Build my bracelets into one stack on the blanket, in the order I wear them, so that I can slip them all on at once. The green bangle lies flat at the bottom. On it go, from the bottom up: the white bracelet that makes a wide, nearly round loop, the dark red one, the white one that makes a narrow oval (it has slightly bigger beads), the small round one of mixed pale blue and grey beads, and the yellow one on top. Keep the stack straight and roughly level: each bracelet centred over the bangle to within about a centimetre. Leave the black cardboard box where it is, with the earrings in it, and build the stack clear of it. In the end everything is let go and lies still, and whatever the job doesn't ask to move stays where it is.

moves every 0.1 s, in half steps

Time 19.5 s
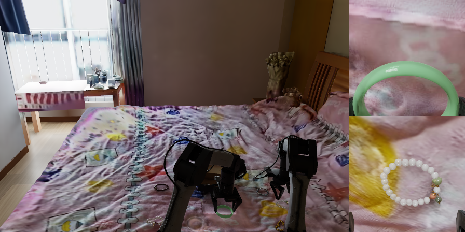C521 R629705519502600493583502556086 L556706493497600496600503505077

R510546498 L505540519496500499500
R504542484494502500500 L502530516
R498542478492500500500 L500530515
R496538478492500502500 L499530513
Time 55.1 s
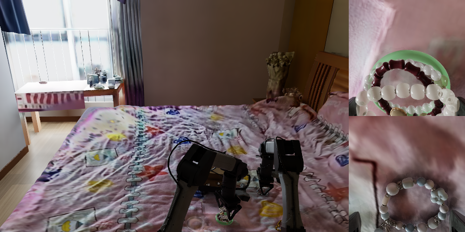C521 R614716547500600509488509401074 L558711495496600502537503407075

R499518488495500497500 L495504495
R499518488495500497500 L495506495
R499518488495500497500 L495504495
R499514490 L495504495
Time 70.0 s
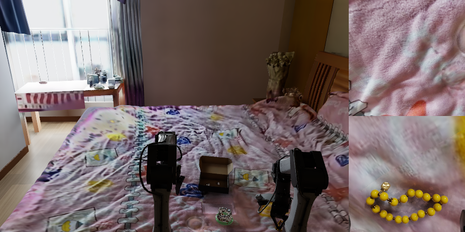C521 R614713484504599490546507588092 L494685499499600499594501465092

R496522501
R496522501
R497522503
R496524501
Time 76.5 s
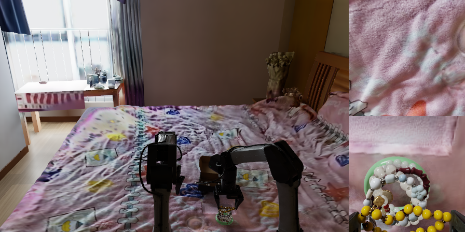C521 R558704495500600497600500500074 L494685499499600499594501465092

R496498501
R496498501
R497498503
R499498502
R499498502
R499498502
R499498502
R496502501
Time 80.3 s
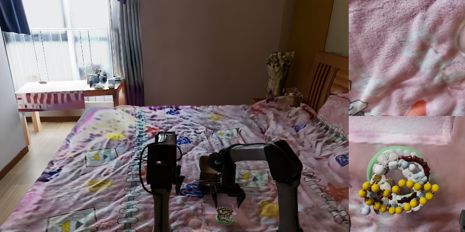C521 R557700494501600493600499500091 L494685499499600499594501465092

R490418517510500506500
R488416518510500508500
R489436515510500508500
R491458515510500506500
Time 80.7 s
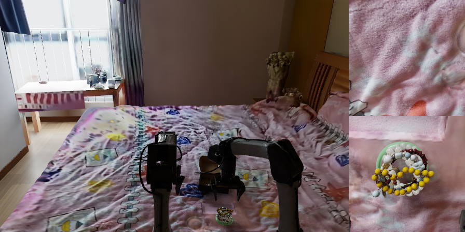C521 R557692495500600495600500500091 L494685499499600499594501465092

R494470510507500504500
R496474509507500504500
R494474510507500504500
R494474510507500504500
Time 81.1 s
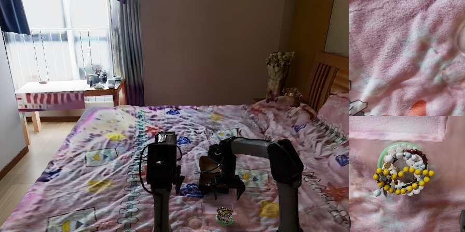C521 R556691495499600495600501500091 L494685499499600499594501465092

R496478507507500504500
R499486504
R500492502
hold
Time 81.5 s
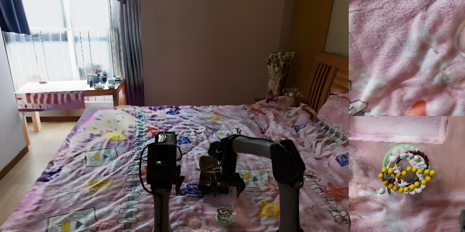C521 R556688496497600498600503500091 L494685499499600499594501465092

hold
hold
hold
hold
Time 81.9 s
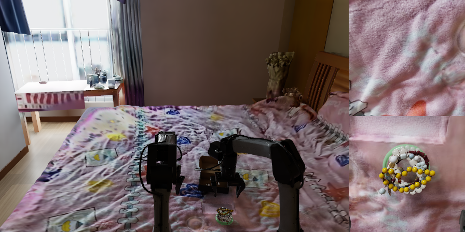C521 R556688496497600498600503500091 L494685499499600499594501465092

hold
hold
hold
hold
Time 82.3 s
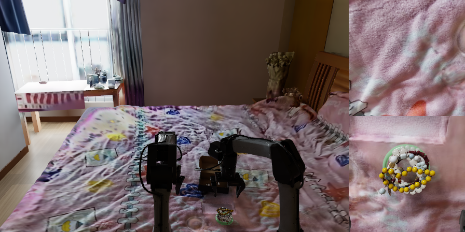C521 R556688496497600498600503500091 L494685499499600499594501465092

hold
hold
hold
hold
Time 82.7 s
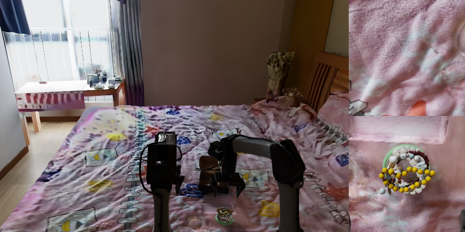C521 R556688496497600498600503500091 L494685499499600499594501465092

done
